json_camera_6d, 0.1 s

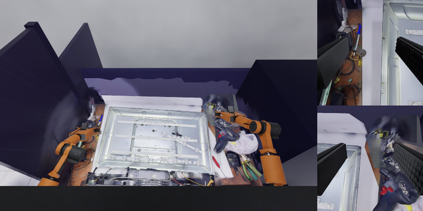R 388 40 936, -1 -15 99, 100 0 1, 63. L -407 133 937, -3 -13 99, 100 1 4, 63. Base. Camera 1030, 0 -64 -77
{"right": {"position": [0.388, 0.040, 0.936], "rotation": [-0.001, -0.989, -0.147, 1.000, -0.003, 0.015], "gripper": 0.063}, "left": {"position": [-0.407, 0.133, 0.937], "rotation": [0.017, -0.991, -0.131, 0.999, 0.012, 0.036], "gripper": 0.063}, "base": [0.000, 0.000, 0.000]}

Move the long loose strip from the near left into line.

{"right": {"position": [0.377, 0.051, 0.934], "rotation": [-0.042, -0.991, -0.128, 0.999, -0.045, 0.021], "gripper": 0.034}, "left": {"position": [-0.393, 0.143, 0.935], "rotation": [0.083, -0.991, -0.108, 0.996, 0.080, 0.024], "gripper": 0.020}, "base": [0.000, 0.000, 0.000]}
